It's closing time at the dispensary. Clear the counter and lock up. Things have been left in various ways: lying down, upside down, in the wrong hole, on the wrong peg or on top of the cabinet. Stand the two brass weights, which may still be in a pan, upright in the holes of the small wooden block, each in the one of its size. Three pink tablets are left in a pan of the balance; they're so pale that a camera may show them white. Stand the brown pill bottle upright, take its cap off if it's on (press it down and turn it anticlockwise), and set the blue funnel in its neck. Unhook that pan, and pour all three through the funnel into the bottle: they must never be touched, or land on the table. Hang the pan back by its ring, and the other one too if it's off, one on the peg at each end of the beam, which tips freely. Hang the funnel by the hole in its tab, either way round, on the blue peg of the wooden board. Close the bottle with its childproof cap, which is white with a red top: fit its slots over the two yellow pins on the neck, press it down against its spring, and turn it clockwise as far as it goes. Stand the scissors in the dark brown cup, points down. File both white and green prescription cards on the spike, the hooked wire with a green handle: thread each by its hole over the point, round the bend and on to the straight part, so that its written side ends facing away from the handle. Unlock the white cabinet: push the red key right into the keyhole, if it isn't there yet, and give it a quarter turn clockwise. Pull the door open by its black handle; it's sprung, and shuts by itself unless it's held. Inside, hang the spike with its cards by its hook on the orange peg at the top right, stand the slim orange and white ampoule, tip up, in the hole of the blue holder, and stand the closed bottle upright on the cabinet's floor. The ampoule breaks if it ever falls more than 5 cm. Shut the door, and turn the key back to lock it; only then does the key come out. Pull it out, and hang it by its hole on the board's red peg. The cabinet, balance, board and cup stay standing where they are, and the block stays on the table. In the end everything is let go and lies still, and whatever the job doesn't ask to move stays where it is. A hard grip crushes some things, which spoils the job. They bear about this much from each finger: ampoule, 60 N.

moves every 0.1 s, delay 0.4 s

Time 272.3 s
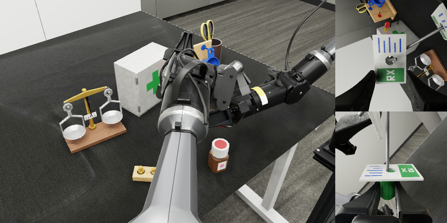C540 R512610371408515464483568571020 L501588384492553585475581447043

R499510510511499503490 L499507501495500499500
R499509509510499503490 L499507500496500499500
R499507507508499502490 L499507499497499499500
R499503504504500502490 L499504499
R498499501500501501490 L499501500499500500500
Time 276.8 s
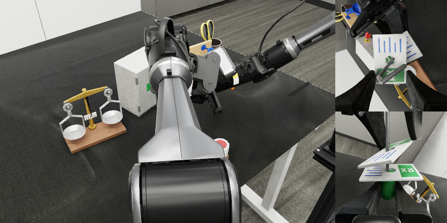C540 R501610397407511465464461585020 L498597394501573568482567428043

R503507503 L502501497
R503508504 L501501498
R502506503 L501500498
R501503502
hold
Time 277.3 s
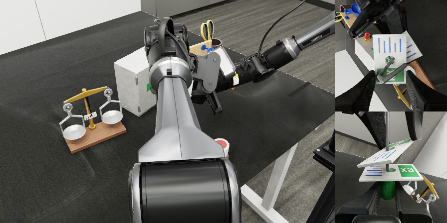C540 R501611397407512465463460584020 L499597394501574568482567428043

hold
hold
L500500500500500500514
L500500500500500500513
L500500500500500500508
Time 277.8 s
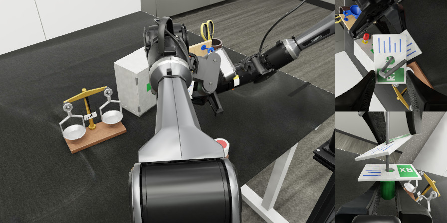C540 R502612398407513465463460584020 L499597393502574567481566427043

hold
hold
hold
hold
hold
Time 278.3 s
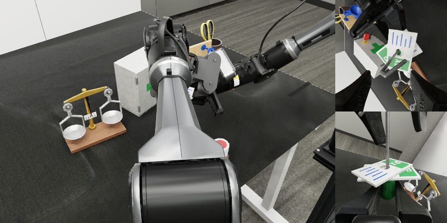C540 R502613398407513465463460584020 L499597393502574567481566427055

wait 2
L500501499
L500502498
R500500501 L500491490
R500499501500501500490 L500480482
R505498509498504501490 L499474478
R511498516497508501490 L498473479501499500500
R518496527496512502490 L491486490502495499500
R523494534495515503490 L485499501502491499500
R520493530495514503490 L484505506502490499500
R521493531495514503490 L483508511502487498500
